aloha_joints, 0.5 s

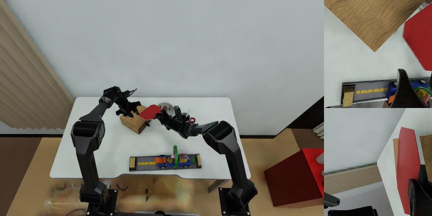R joints 35 127 -65 -15 -36 97, 435 50 194, 66 65 -37, -29 -24 -93, 5. L joints -5 116 -91 -23 61 -9, 423 182 232, 8 -35 -93, 23 -91 36, 30. Camera -110 18 1065, 57 1 -82, 0 -100 -1
[-0.081, 2.033, -1.586, -0.402, 1.065, -0.161, 0.30, 0.607, 2.223, -1.139, -0.254, -0.622, 1.687, 0.05]

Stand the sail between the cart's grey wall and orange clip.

[-0.226, 1.938, -1.450, -0.834, 0.946, -0.707, 0.31, 0.538, 1.738, -0.979, 0.326, 0.079, 1.474, 0.00]
